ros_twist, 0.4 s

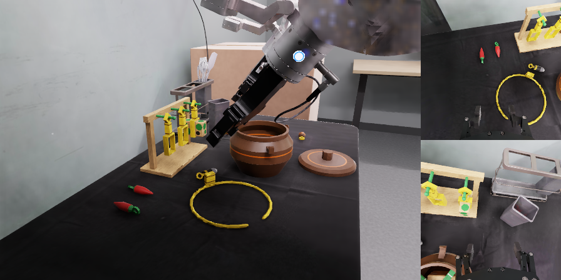R 573 -95 179, 63 -9 -77, 11 -97 20, 69. L 453 285 202, 64 -7 -76, -11 -99 0, 49. Camera 275 695 364, 42 -83 -37, -90 -44 -2

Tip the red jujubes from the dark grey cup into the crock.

right_twist: {linear: {x: 0.065, y: -0.067, z: -0.030}, angular: {x: 0.12, y: -0.44, z: -0.56}}
right_gripper: {position: 0.070}
left_twist: {linear: {x: 0.000, y: 0.000, z: 0.000}, angular: {x: 0.00, y: 0.00, z: 0.00}}
left_gripper: {position: 0.049}
